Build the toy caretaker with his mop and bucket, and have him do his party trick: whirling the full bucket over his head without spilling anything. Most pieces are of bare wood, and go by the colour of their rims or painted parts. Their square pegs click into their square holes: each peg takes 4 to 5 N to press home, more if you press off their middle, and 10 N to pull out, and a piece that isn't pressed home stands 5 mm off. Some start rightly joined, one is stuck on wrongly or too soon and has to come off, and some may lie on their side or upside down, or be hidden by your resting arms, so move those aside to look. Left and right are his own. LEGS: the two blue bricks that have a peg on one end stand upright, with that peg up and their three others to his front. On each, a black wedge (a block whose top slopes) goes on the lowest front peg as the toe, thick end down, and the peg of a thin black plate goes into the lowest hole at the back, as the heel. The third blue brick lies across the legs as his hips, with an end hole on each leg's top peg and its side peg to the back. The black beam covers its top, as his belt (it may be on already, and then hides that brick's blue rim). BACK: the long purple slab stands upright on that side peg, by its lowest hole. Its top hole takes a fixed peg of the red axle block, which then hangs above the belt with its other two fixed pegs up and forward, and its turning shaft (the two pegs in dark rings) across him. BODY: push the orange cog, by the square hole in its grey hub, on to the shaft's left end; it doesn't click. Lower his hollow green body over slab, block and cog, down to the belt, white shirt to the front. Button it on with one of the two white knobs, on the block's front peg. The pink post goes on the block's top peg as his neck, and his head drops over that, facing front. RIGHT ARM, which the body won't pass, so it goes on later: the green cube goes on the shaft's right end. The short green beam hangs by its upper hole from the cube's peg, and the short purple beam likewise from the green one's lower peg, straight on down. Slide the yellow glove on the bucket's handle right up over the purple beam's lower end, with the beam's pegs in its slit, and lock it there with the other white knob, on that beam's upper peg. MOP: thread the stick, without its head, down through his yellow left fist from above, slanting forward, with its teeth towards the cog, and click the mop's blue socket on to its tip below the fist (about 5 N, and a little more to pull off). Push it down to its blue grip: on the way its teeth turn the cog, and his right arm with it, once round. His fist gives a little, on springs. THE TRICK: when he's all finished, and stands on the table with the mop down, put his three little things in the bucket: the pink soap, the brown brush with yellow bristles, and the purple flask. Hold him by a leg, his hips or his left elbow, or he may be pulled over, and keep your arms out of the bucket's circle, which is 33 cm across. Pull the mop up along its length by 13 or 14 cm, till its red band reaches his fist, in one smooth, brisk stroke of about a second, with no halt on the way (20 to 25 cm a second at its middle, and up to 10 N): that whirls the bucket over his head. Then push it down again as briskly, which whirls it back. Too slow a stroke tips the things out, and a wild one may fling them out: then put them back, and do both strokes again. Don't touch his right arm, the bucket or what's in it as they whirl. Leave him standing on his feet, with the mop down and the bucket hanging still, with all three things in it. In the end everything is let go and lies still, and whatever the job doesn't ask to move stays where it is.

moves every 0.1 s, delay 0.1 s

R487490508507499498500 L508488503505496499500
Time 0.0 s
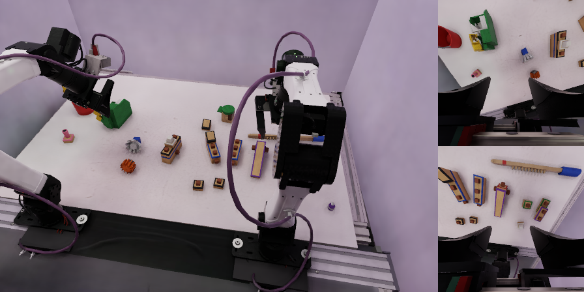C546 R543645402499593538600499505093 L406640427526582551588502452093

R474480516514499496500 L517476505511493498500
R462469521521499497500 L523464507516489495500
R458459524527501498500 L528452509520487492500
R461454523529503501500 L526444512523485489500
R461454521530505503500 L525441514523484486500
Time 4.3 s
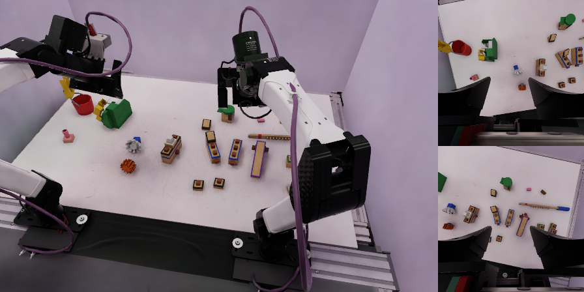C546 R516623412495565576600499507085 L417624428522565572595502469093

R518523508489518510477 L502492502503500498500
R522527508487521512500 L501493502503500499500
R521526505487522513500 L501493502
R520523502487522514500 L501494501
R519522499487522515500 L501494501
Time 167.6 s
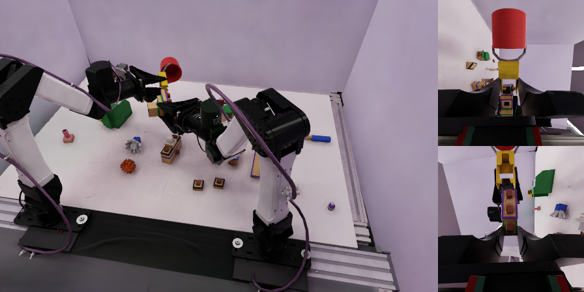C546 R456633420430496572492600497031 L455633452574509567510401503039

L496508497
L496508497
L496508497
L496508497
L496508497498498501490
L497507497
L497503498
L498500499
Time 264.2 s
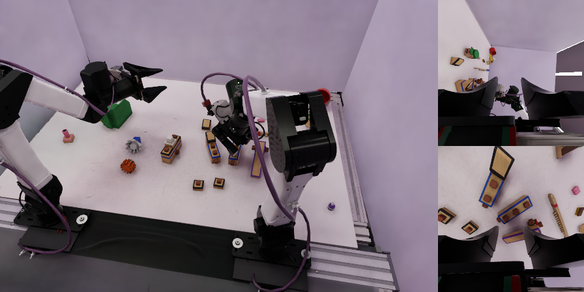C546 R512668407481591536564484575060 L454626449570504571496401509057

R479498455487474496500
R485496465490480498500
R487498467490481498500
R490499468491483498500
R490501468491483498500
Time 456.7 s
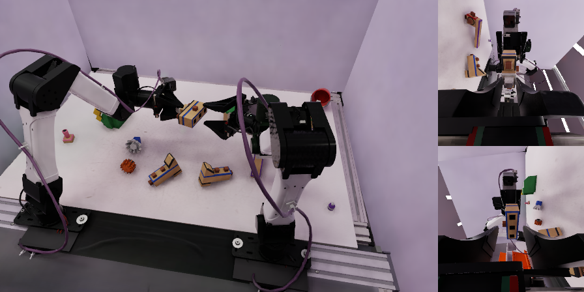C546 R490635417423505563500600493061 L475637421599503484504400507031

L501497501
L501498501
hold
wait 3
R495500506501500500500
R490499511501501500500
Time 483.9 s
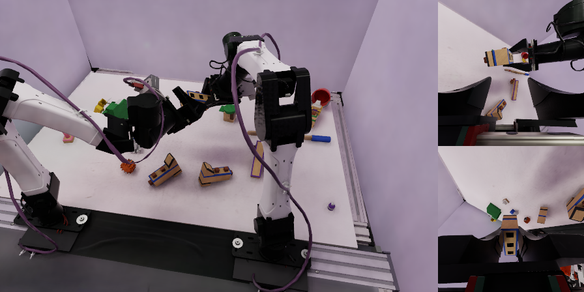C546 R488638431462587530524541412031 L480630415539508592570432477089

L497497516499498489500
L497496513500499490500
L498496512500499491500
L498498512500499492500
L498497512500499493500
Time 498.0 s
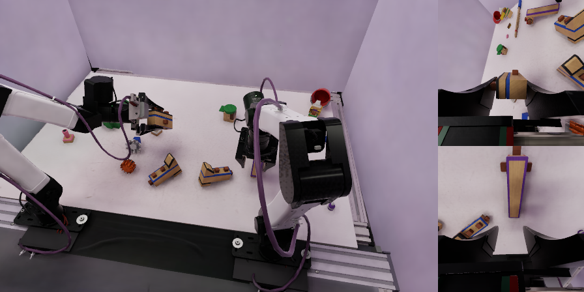C546 R527669393506593537598502479061 L456647424595523523502565424059

R508504495499501497500 L496503483505510500490
R508504495499501497500 L498503485502507500490
R508504495499501497500 L499502488500505500490
R508504495499501497500 L498502490500504500490
R507503495499501497500 L498503490499503500490
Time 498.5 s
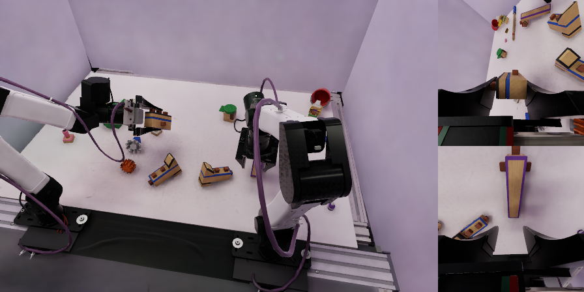C546 R527670392507593537598501479061 L456646422596522518497570428059

R505502497 L498503491498503499490
R502500499 L498503491498502499490
L498503491498502499490
L498503492
L498503492
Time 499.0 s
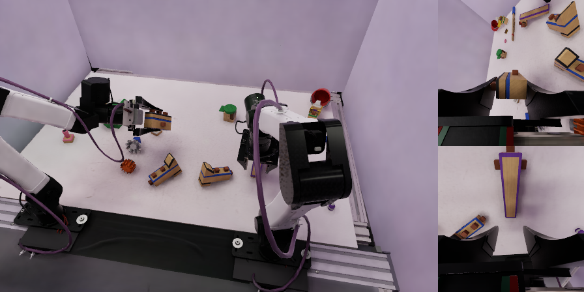C546 R529670392509593536598499478061 L455647422596522517497570429059

L499502492
L499502492
L499502492
L499502492
L499502492
L499502492
L499502492
L499501493
L500498496
L501497498
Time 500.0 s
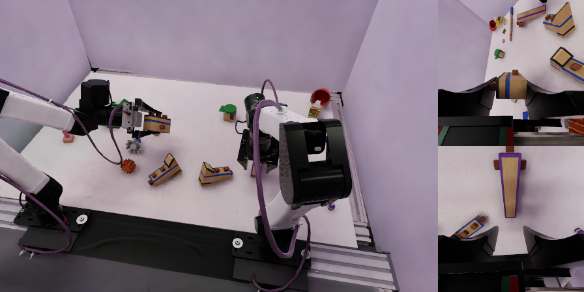C546 R529670392509593536598499478061 L455648420596523516496569428059

L501497499
L500498500
L500498500
L500498500
L500498500
R502508504 L500498500
R502513508500501499500
R502516510
R503518511
R503516511
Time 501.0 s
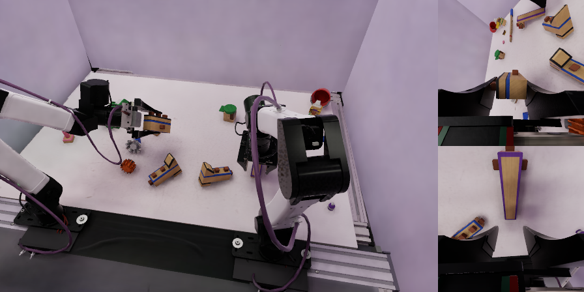C546 R529674393510593535598498478061 L455647420596522515496569428059

R503514511
R503513510
R503512509
R503512509
R503512508
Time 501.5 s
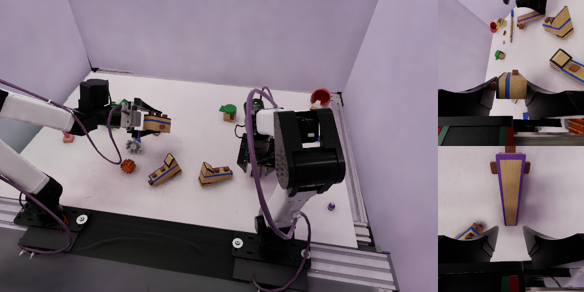C546 R529677395510593535598498478061 L455647420596522515496569428059

R503510507
R502507505
R502505505
R502504504
R502504503
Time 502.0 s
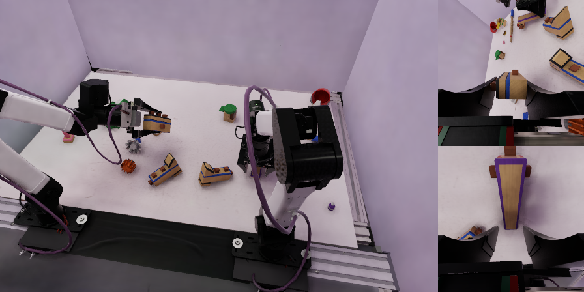C546 R530679396510593536597498478061 L455647420596522515496569428059

R502504502
R502504502
R502504502
R502504502
R501504502
R501504501
R500503501
hold
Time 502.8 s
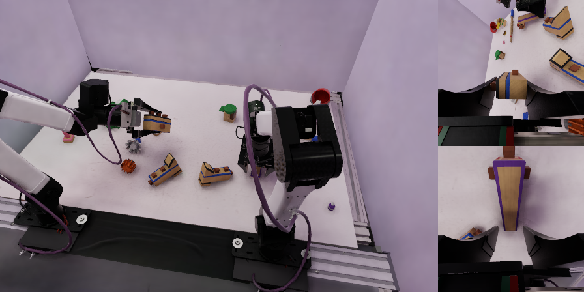C546 R530680396510593536597498478061 L455647420596522515496569428059

hold
hold
hold
R500501500501500500460
R500501500501500500460
R500501499500500500469
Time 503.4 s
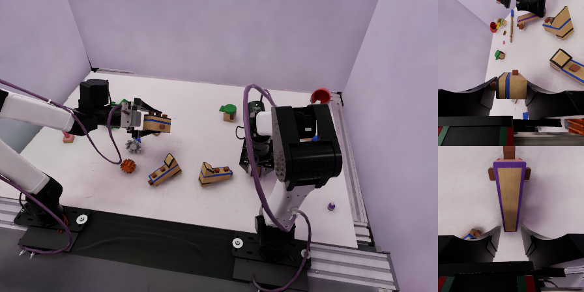C546 R530680397510593536597498478031 L455647420596522515496569428059

R500499500500500500489
R500499500500500500490
R500499500500500500490
R500488501
R499478501
R493465506503498502490
R487452511507497504490
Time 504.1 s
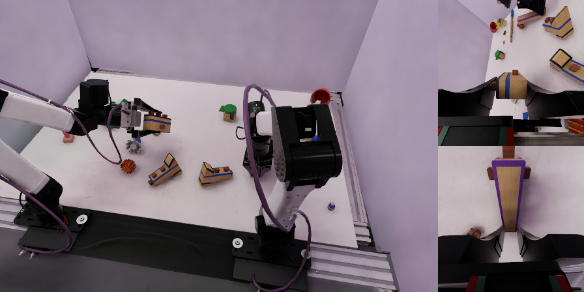C546 R530679396511593534597497478031 L455647420596522515496569428059

R487456514508497504490
R476467519512496508490
R465480522513493511490
R465487520512493511490
R459485525516493513490
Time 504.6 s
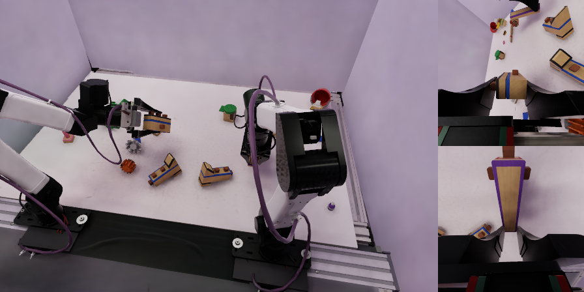C546 R525670401504590544598504483031 L455647420596522515496569428059

R456485527517493515490
R461486522515494514490
R457482523517493516490
R454479524518492517490
R459480520516493515490
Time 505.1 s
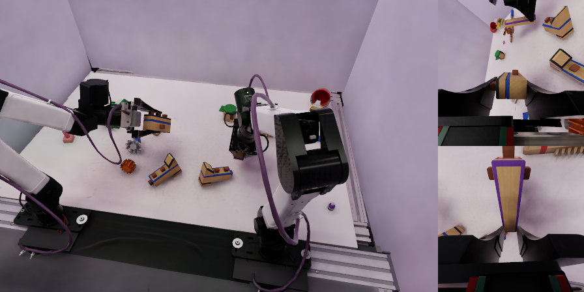C546 R514669407491583555598516491031 L455647420596522515496569428059

R454475520517491517490
R451471520518491518490
R458474516516492516490
R453470513517491517490
R451466512517490519490
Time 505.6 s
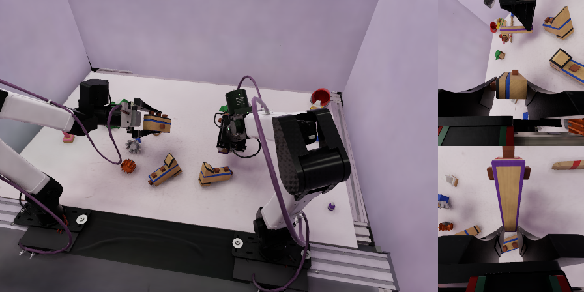C546 R502666411476573564596529503031 L455647420596522515496569428059

R458468510515491517490
R454464509516489518490
R452461507517488519490
R458465504515490517490
R454461500516488518490
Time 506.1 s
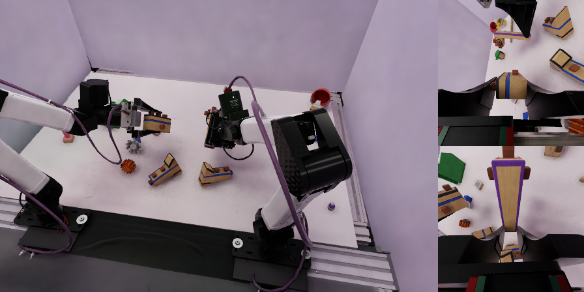C546 R489661413459561568590541517031 L455647420596522515496569428059

R454457498516487520490
R460460498515489518490
R459458496514488518490
R462459495514488517490
R463459493513488516490
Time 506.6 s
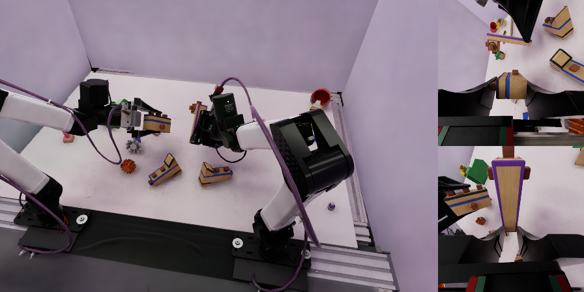C546 R479656412445547569581549530031 L455647420596522515496569428059

R468463493512489515490
R471469496510492512490
R473474499508494511490
R474478500507495509490
R477482502505496508490
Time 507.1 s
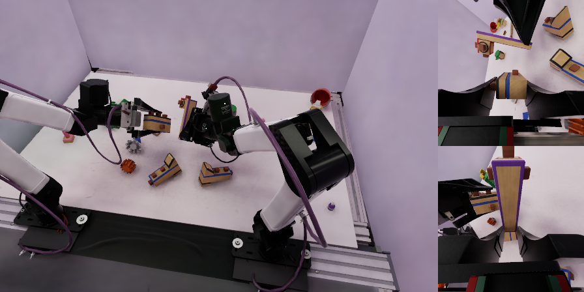C546 R472651411437538568575553539031 L455647420596522515496569428059

R479484503505496507490
R480482504505497507490
R479480504506497507490
R479477504506497507490
R482475505506498507490
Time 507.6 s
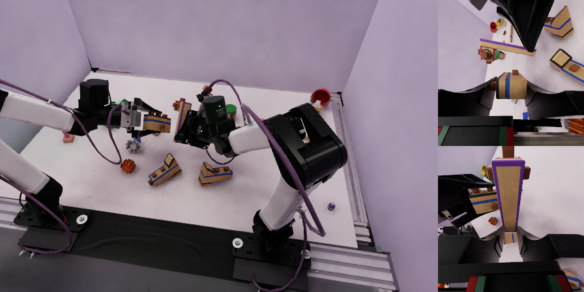C546 R468654410435538566573554541031 L455647420596522515496569428059

R486474506506498507490
R487473507507499507490
R487472507507499507490
R487473507507499507490
R487474506506498507490
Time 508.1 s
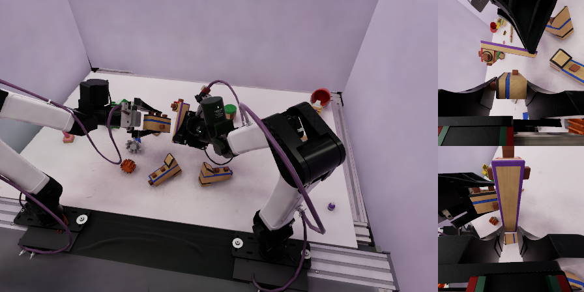C546 R468654410435538566573554541031 L455647420596522515496569428059

R488474506506498507490
R488474505506498507490
R488474505506498507490
R488474505506498507490
R488474505506498507490
R488474505506498507490
R489476505505498506490
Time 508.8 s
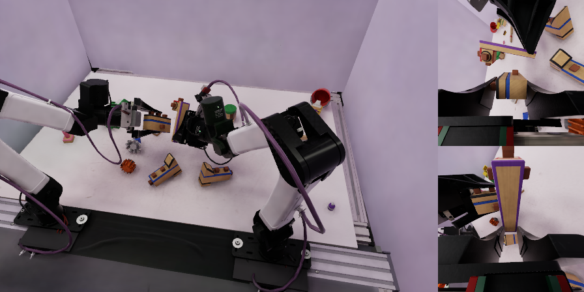C546 R467653411434536566572555542031 L455647420596522515496569428059

R490480504505499505490
R493487501503499503490
R496494499
R498497499
R498497499
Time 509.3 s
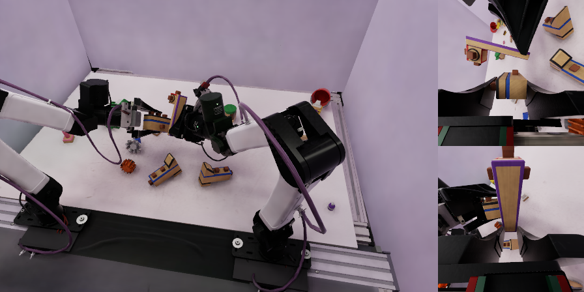C546 R465648412433531567570556544031 L455647420596522515496569428059

R498497499
R499497499
R499497499
R498497499
R499497499
R499497499
R499497499
R493496499500500500490
R488494500500501500490 L499500500
R483493500500502499490
R484495501499504499490
R491502502498505498490
R497507504497505497490
R500510506496504497490
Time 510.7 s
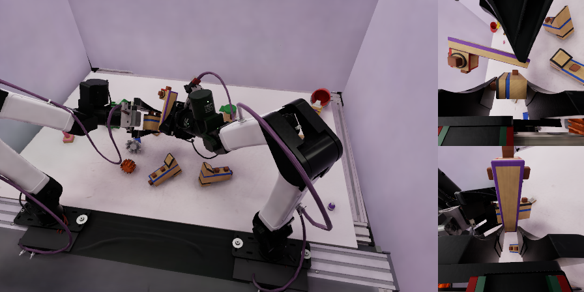C546 R458644411432528568569556546031 L455647420596522516496569428059

R500509506497503497490
R499508505497502497490
R499507504498502498490 L500500499
R499507504498501498490 L501500498
R499506503 L502499497500502500490
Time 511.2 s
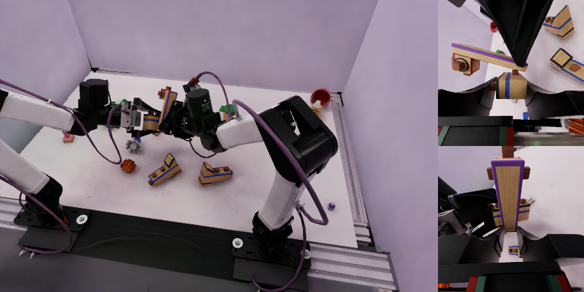C546 R457645413433530568570556544031 L455647420596522516496569428059

R498505503 L502499496
R498502503 L503499495500503499490
R498502503 L504498494499503499490
R499503502 L504498495499503499490
R500504501 L503498496
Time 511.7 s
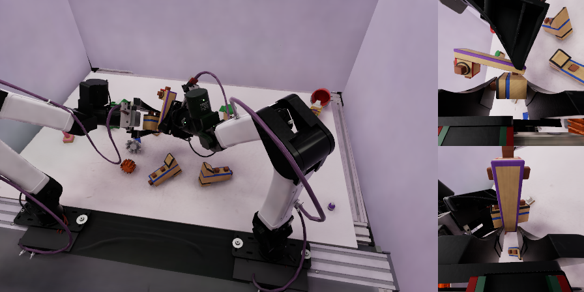C546 R457646414434530568570556544031 L455647420597521515496569428059

R500504501 L503498496
R500504501 L503498496
R500504501 L503498496
R500504501 L503498496
R500503501 L503498496
R500503501 L503498496
R501503501 L503497497
R501503500 L503498497
R501503500 L503497497
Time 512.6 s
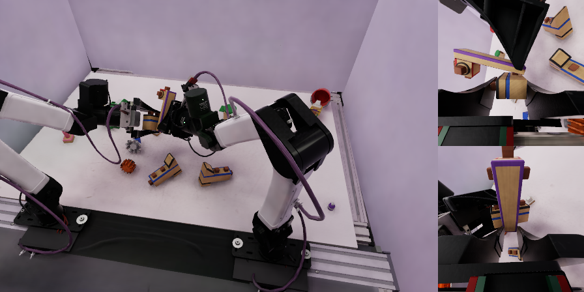C546 R456646414434531568571556543031 L455647420596522515496569427059

R501503500 L503497497
R501503500 L503497497
R501503500 L503498497
R501503500 L503497497
R501502500 L503497497
R501502500 L503497497
R501502500 L502497498
L503497498
L503497498
L503497498
L502497498
L502497498
L502497498
L502497498
R502503505500499502490 L503497498
R503505509500498504490 L503496498
R504505510500498505490 L503496498
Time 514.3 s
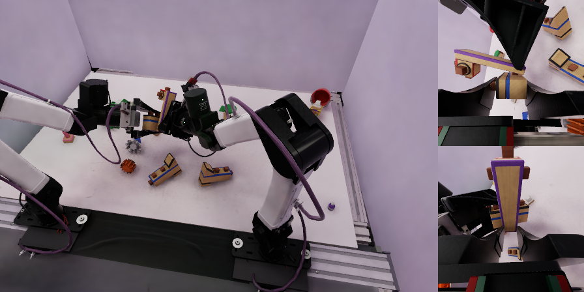C546 R456647414434531568571556543031 L455648420596522515496568427059

R504506508500499504490 L504494497502503498490
R505504506501500502490 L505492496502504497490
R505500505 L506492494502505497490
R505498506503501502490 L506493492501506497490
R506497507503501502490 L506494492501506497490
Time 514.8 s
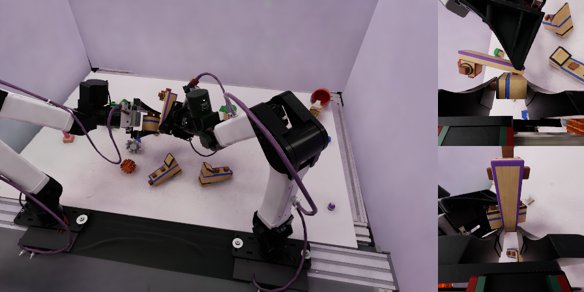C546 R457648416433531567569558543031 L454648420596523516496568427059

R506495509503502503490 L506495491500506498490
R507494509504502503490 L506496490500506498490
R507493510504503503490 L505497490499506498490
R507493510505503503490 L506497490499506498490
R507493510504503503490 L505497490499506498490
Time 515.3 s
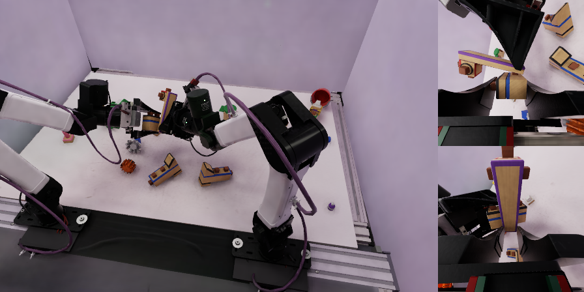C546 R457648416432531567569558543031 L454648420596523516496568427059

R507493510504503503490 L505497490499506498490
R507493510504503503490 L505497490499506498490
R507493510505503503490 L506497490499506498490
R507493510505503503490 L506497490499506498490
R507493510505503503490 L506497490499506498490
R507493510504503503490 L506497490499506498490
R507493512503497503490 L506496490499506498490
R507494514501491504490 L506496490500506498490
R504494514499485504490 L506495490500506498490
R502495512498481503490 L507494491501506497490
R500495509498479502490 L507493491501506497490
R499495506498478502490 L508492491501506497490
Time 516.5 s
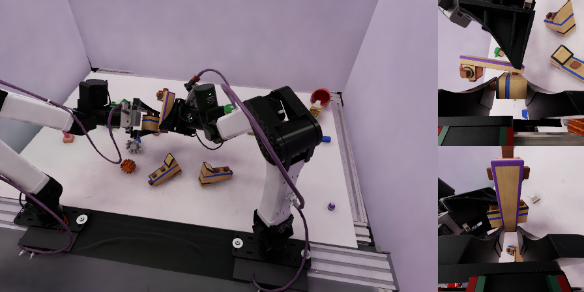C546 R456649417421531553559564550031 L453648421596523518497568427059

R498495503499484502490 L509491491502507497490
R497496499501489502490 L510489490502507496490
R495496497502493502490 L513486488503509495490
R493496497503495502490 L515483486504510494490
R494496499503496502490 L515482487505510494490
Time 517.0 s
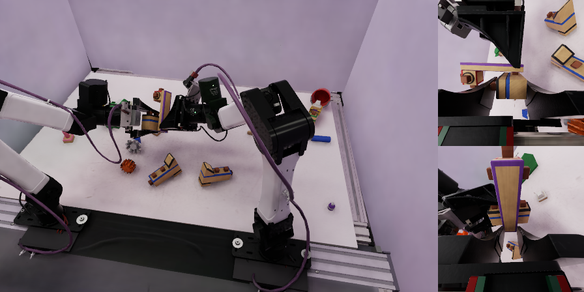C546 R456649418414532539550567555031 L453648421596523518497568427059

R494496499503497502490 L516481486505511494490
R493496500503497502490 L517479484506513493490
R492496500503497502490 L518477482506514492490
R492496500503497502490 L520475480507515492490
R491496500503497502490 L521474479507516492490
R491496500503497502490 L520474479507516492490
R492496500503497502490 L520474479507516492490
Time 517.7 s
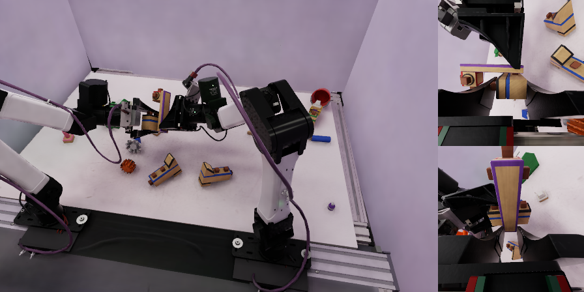C546 R455649418413532538549567555031 L453649421596523517497567426059

R492495500503497502490 L520474480507515491490
R492495500504498502490 L520474480507515491490
R492495500504498502490 L520474480507515491490
R492495500504498502490 L520474480507515491490
R493495500504498502490 L520474480507515491490
R493495500504498502490 L520474480507515492490
R494493498503497502490 L514483488505510494490
R495492498503497503490 L509490494504505497490
R495491497503497503490 L506494498503503498490
R496492498503494505490 L506494498503503498490
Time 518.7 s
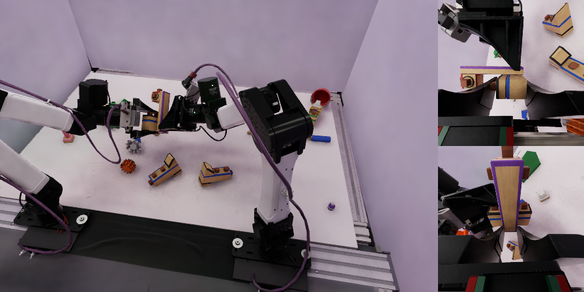C546 R455649417413532538549567556031 L454648420596523516496567426059

R497492498503492507490 L506494498503503498490
R495492499503493507490 L509489494504506497490
R495492499503494506490 L512486491505508496490
R494492499503496504490 L514483488505510494490
R495491499504496504490 L514482489506509494490
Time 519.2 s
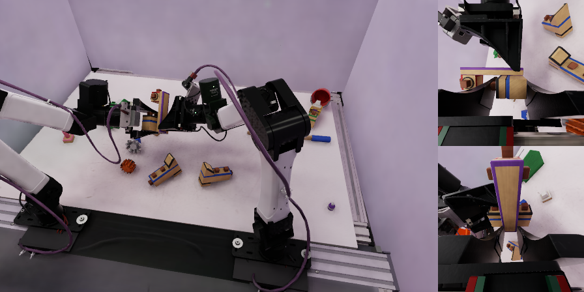C546 R454649417411529535545569557031 L454648420596523516496567426059

R494491499504496503490 L516480487506511494490
R493491499504496503490 L517478485507512493490
R493491499504496503490 L518476483507513492490
R492491499504496503490 L520474481507514492490
R492491499504496503490 L521472479508516491490
R491492499504496503490 L522471479508516491490
R491492499504496503490 L522471479508516491490
R491491499504496503490 L522471479508516491490
R492491499504496503490 L522471479508516491490
R492492499504496503490 L522471479508516491490
R492491499504496503490 L522471479508516491490
R492491499504496503490 L521472479508516491490
R492492499504496503490 L522471479508516491490
R492491499504496503490 L522471479508516491490
R494493499503497503490 L516479484506512493490
R496495499502498502490 L510485489504508495490
R496495499502498502490 L510486489504508495490
R498497499502499501490 L506491493502505497490
R499498499501499500490 L503495496501503498490
R500499499 L500498499500501500490
R500499498500499500490 L500499499
R501498498 L498502501500499501490
R501498498 L496503502499498501490
R502498498 L494505504499497502490
R503498498 L493507506498496503490
R503498498 L492509506498495503490
R504498498499499500490 L491511507498494504490
R504498498 L491511507498494504490
R503498498 L491511507498494504490
R503498498 L491510507498494504490
R503498498 L491510507498494504490
R503498498 L491510507498494504490
R503498498 L492510507498494504490
R503498498 L492510507498494504490
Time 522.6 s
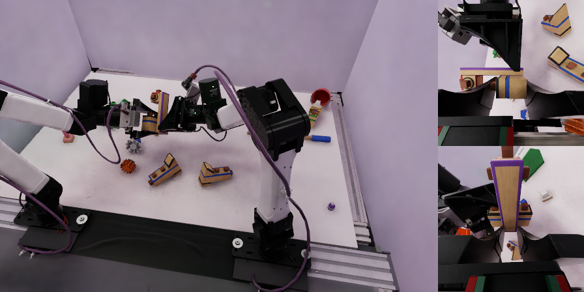C546 R454650417411530534545569557031 L454649420596524515496566425059

R503498498 L492510508499494504490
R503497499 L492510508499494504490
R503497499 L492510508499494504490
R503497499 L492509508499494503490
R503497499 L492509508499494503490
R503497499 L492509508499494503490
R503497499 L492509508499494503490
R503497499 L492509508499494503490
R502498499 L495504504499497502490
R501499499 L499500500500500500490
R501499499500500500519
R501499500500500500519
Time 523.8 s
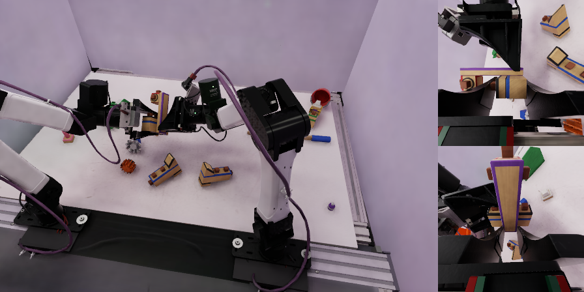C546 R454650417411530534545569556032 L454649420596524515495566425059

R501499500500500500517 L498500501
R498498499 L500498501
R496498498 L501497500
R495497498 L501496500
R495497498 L501496500
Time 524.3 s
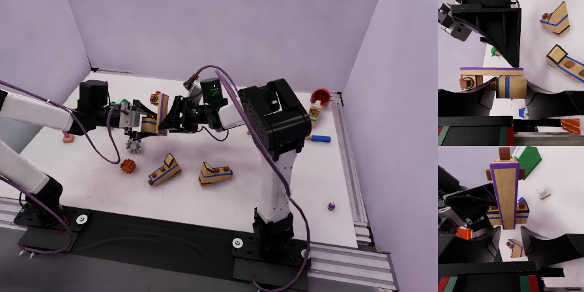C546 R456650417412532535546570554049 L453650420595525516495565424059

R506493495 L501495500
R516490491 L501495501
R523487487504497497500 L502495501
R525490482505495494500 L502495501
R511501481505491489500 L489490506501501500490
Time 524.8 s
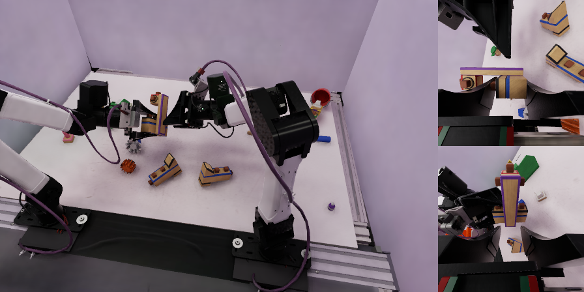C546 R461645418412530537547568557049 L453650420595525516495565424059

R498511484504490486500 L475486512500500501490
R488515489504489485500 L464481516498501501490
R487512494503491488500 L476477511501504499490
R484513494505490486512 L482472507495505497490
R483517494506489482512 L483473502488504497490
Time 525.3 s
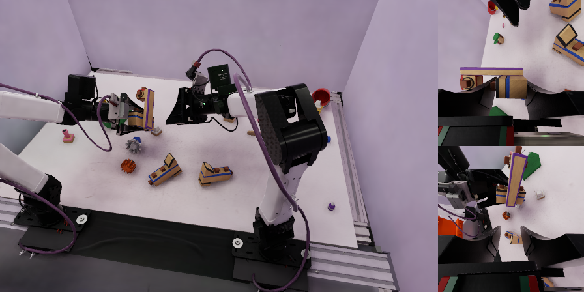C546 R463641414413537532548557566051 L441650426593530522499561421059

R482517492507486479509 L485474502481502496490
R481515490508484477500 L488475504479499496490
R486516487508484477500 L498484498475499496490
R489518484508483476500 L502492495471499496490
R493519481507482476500 L504493497469497496490
